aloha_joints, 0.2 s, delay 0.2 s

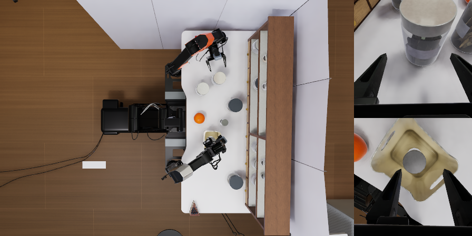R joints 34 98 -89 61 3 -4, 249 -144 152, 27 20 -94, 62 -78 1, 54. L joints 32 114 -66 66 -63 119, 274 325 82, 30 -87 -39, -95 -32 -2, 92. Camera 10 55 2001, 1 -3 -100, 100 2 1
[0.563, 1.995, -1.147, 1.158, -1.095, 2.072, 0.99, 0.602, 1.705, -1.560, 1.073, 0.056, -0.064, 0.58]

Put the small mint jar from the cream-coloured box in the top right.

[0.549, 2.023, -1.151, 1.231, -1.103, 2.150, 1.00, 0.628, 1.717, -1.547, 1.084, 0.056, -0.073, 0.59]
